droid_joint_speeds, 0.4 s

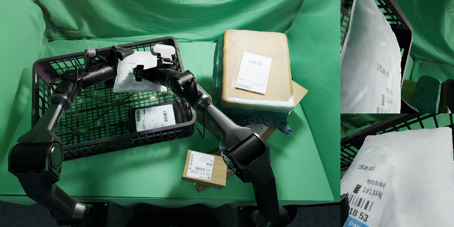R joints 36 126 -113 12 28 23, 485 96 179, 56 55 -62, 26 -83 -49, 100. L joints 1 104 -80 -74 39 6, 502 178 203, 66 -61 -44, 31 -32 90, 100. Camera 13 -10 886, 40 3 -92, 4 -100 -2

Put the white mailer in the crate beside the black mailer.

[0.07, 0.37, -0.12, -0.34, -0.24, 0.29, 0.00, 0.05, 0.32, 0.03, -0.25, -0.08, 0.38, 0.00]
